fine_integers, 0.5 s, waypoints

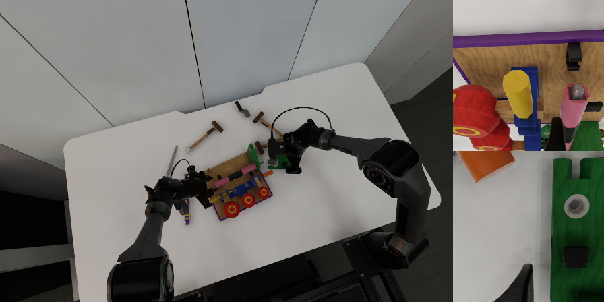R 363 -189 28, -3 -1 -100, 94 -34 -2, 99. L 351 119 83, 6 -54 -84, 99 12 -1, 36. Camera 197 119 916, 29 -10 -95, -33 -94 0
36289,-18925,2777,-25597,-18025,393,9926,35055,11929,8337,17724,19943,-5299,3570

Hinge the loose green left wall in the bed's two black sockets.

36644,-18891,1415,-25650,-18075,115,9973,35064,11933,8340,17708,19952,-5296,3604
